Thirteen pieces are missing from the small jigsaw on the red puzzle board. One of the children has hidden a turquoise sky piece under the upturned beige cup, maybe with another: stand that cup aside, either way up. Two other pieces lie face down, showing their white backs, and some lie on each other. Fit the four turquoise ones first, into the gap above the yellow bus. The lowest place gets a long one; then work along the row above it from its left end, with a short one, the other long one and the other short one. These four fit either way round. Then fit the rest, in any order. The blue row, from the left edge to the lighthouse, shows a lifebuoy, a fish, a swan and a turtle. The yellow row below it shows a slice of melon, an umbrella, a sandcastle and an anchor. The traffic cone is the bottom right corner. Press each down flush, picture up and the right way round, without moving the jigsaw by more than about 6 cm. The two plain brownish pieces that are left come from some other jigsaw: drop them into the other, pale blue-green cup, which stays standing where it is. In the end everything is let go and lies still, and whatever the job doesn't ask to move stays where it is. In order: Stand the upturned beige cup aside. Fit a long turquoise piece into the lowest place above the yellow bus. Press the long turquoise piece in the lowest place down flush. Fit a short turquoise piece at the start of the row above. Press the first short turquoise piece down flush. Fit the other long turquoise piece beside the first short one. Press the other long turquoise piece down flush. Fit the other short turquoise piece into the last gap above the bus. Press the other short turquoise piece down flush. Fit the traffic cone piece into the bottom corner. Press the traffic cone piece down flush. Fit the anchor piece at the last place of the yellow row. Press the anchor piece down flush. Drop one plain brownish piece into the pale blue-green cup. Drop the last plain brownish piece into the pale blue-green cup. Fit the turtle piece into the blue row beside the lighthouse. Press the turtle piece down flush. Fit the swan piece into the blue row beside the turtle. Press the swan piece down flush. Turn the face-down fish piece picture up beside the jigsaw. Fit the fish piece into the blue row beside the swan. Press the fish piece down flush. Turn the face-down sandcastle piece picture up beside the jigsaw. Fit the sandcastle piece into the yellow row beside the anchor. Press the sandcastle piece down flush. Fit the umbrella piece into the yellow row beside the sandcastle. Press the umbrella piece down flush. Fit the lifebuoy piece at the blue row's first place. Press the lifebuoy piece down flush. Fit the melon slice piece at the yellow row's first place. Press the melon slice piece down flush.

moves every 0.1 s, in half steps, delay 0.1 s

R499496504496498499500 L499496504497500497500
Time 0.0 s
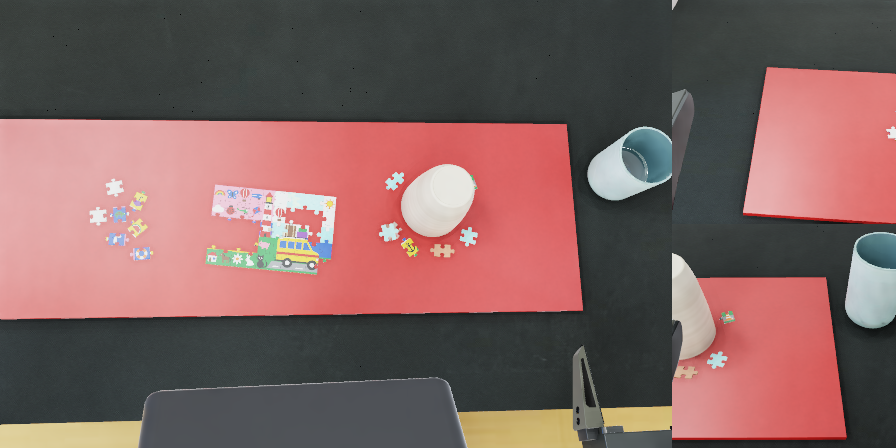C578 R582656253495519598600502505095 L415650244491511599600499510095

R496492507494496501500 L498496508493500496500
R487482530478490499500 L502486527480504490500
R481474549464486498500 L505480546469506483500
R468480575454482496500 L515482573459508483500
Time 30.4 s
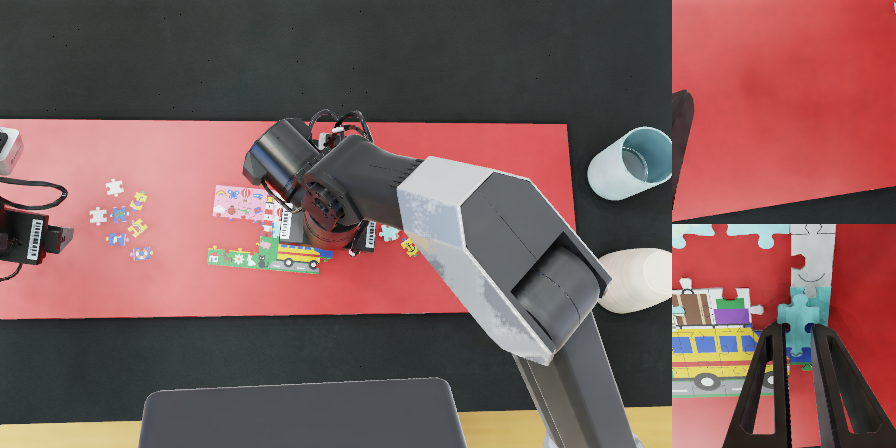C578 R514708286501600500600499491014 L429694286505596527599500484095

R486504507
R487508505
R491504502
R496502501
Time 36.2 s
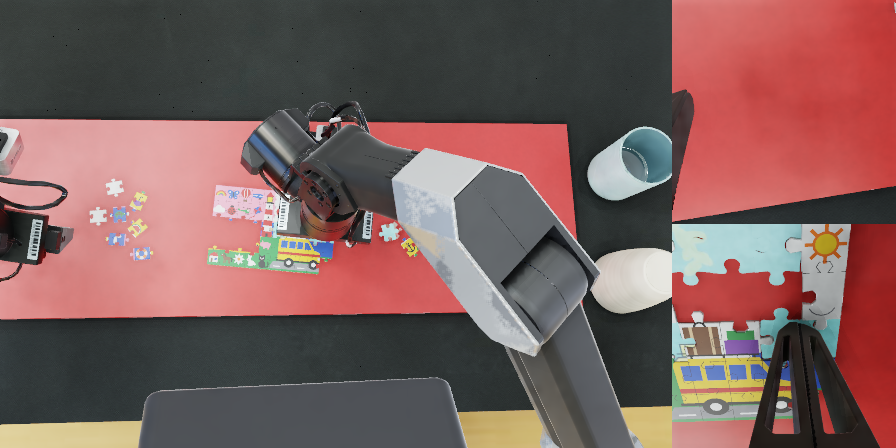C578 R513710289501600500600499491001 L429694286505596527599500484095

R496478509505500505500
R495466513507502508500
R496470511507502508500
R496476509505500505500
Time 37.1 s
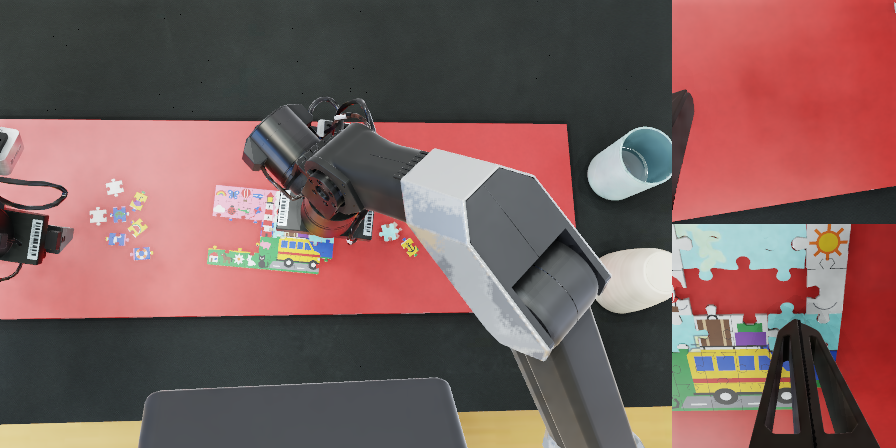C578 R512707290498600502600502490001 L429694286505596527599500484095

R500492502
hold
hold
hold
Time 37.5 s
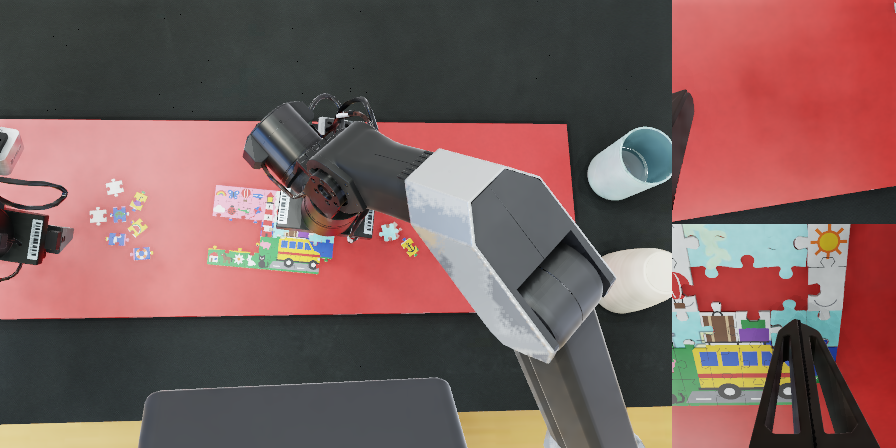C578 R512706290498600503599503490001 L429694286505596527599500484095

R516500499500494500538
R533502499502488498538
R578504498505474497524
R615506498508460493506
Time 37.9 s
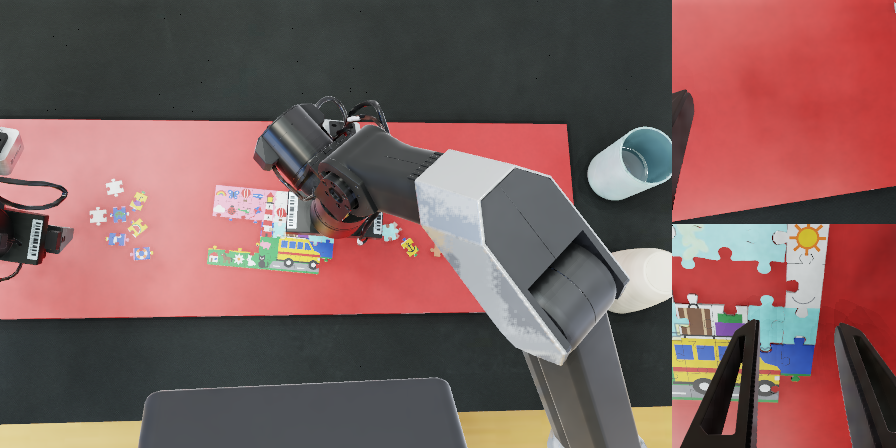C578 R516706289497600503600503500036 L429694286505596527599500484095

R603504497506472493500
R568504498505486497500
R527504500502492500500
R513502499
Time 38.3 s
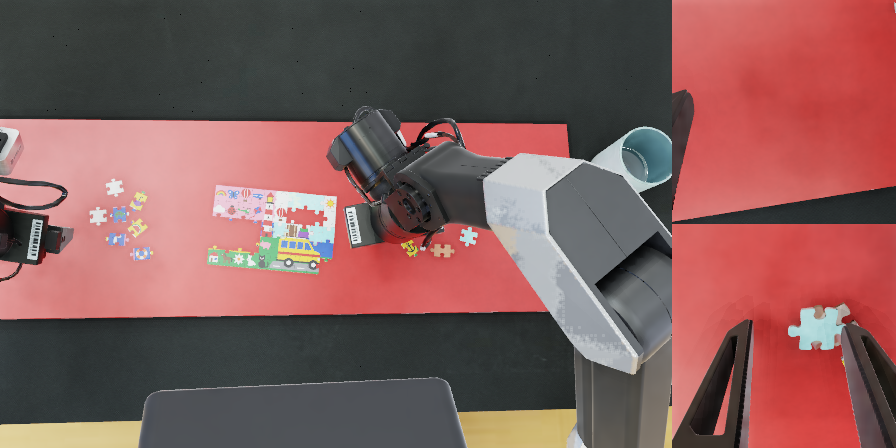C578 R532707289499600506598500519038 L429694286505596527599500484095

hold
hold
hold
R504504499500500500489
R507508497500502500489
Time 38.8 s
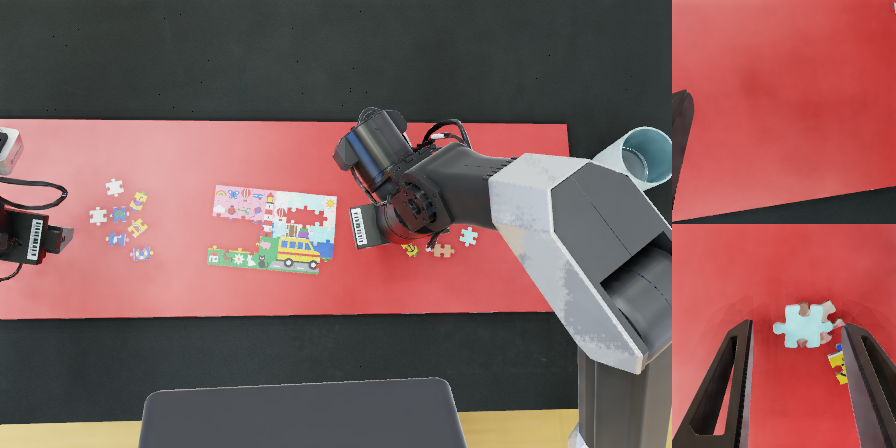C578 R533707289499600506598499520036 L429694286505596527599500484095

R507512495500502500493
R504516499
R502516498
R500512498
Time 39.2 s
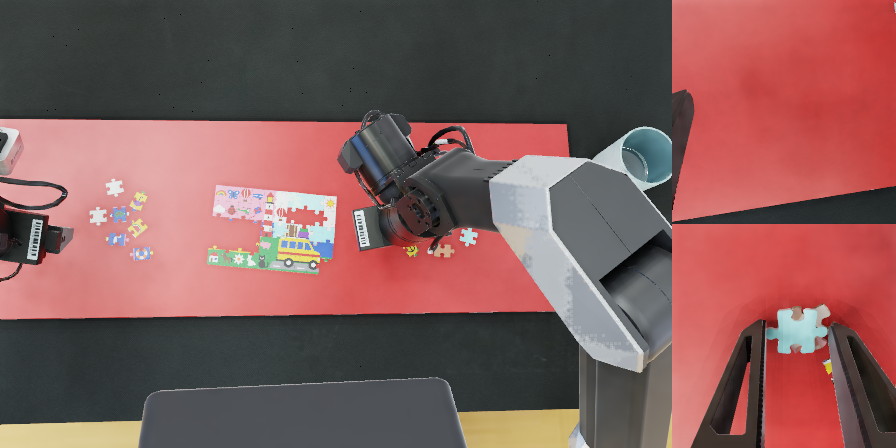C578 R534709289499600507598500519028 L429694286505596527599500484095

R501510496
R500508498
R500506498
R500506498
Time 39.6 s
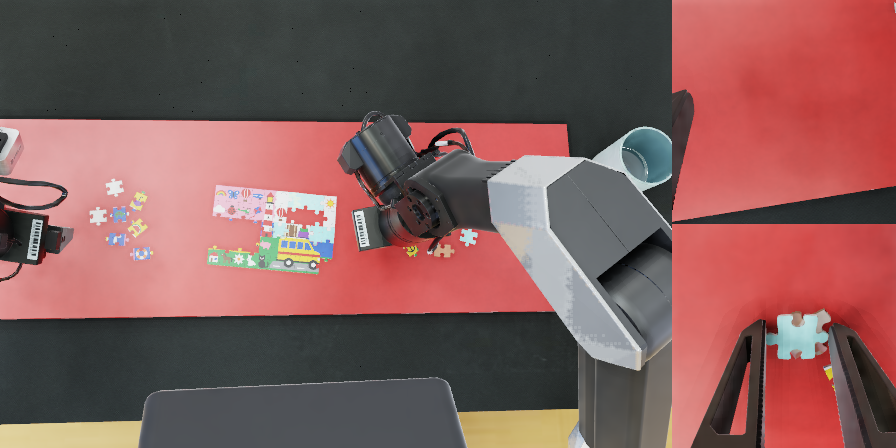C578 R534709289499600507598500519028 L429694286505596527599500484095

R500506498
R500504498
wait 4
R500502498500500498495
R500502500500500498495
R500502500500500500495
R500502500500500500495
R498502500500500500495
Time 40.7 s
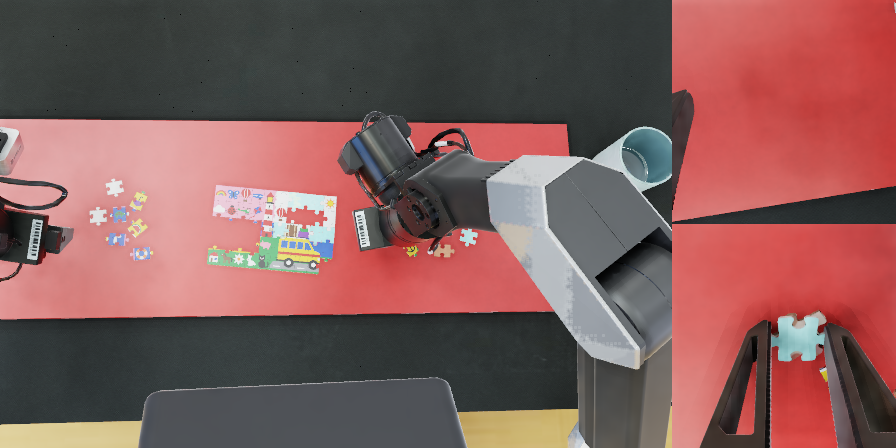C578 R535710289500600508598499519024 L429694286505596527599500484095

R498502500500500500495
R498498500500500500508
R498494500
R498490500
